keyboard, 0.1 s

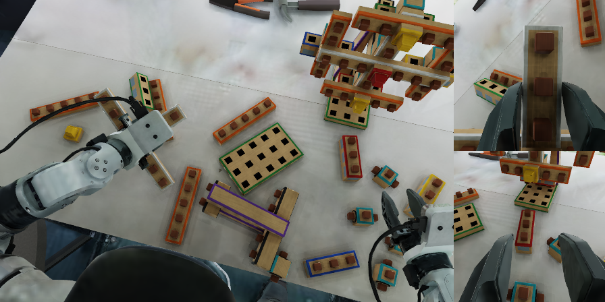R 287 544 142, -7 32 95, 100 1 7, 39. L -128 557 278, 41 58 71, 54 48 -70, 31. Camera 687, 0 92 38, 100 0 0

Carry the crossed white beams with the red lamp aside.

R> x1 L> d1 f3 s9 k1 e3 j2 x31
